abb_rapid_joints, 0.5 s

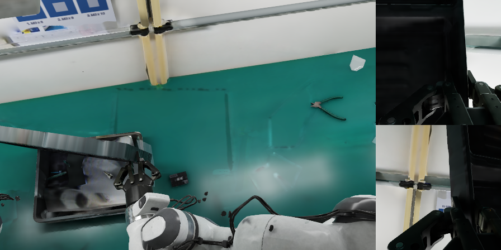R joints 25 -10 46 -138 -86 121 120, 349 124 350, 96 3 -27, -7 99 -11, 19. L joints 20 -14 25 -147 -102 118 136, 500 556 356, 94 -31 -12, 31 95 -2, 21. Camera 2 30 1260, 42 -8 -90, -18 -98 0
T_ROB_R: MoveAbsJ [25.0,-10.1,46.5,-137.5,-86.0,121.0,120.5], vmax, fine, tool0;
T_ROB_R: g_MoveTo 19.1;
T_ROB_L: MoveAbsJ [20.2,-13.7,24.9,-147.3,-101.8,117.8,135.7], vmax, fine, tool0;
T_ROB_L: g_MoveTo 21.2;

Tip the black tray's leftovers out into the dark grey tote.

T_ROB_R: MoveAbsJ [30.2,5.9,55.7,-137.7,-95.8,92.5,127.1], vmax, fine, tool0;
T_ROB_R: g_MoveTo 0.2;
T_ROB_L: MoveAbsJ [23.9,-6.4,36.1,-153.6,-103.7,91.8,147.9], vmax, fine, tool0;
T_ROB_L: g_MoveTo 0.1;
